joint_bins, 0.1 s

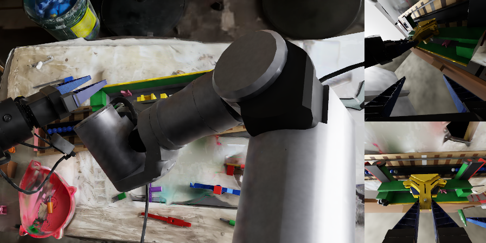R joints -84 -27 102 -105 149 -71 23, 384 1 136, 48 6 -88, -11 99 0, 28. L joints -19 62 -47 -104 -24 -7 154, 411 104 208, 55 -73 -41, 39 66 -65, 103. Camera 142 -205 855, 26 17 -95, 3 -99 -17

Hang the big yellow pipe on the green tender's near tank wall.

129 128 127 128 128 127 127 0 128 128 128 128 128 128 128 255
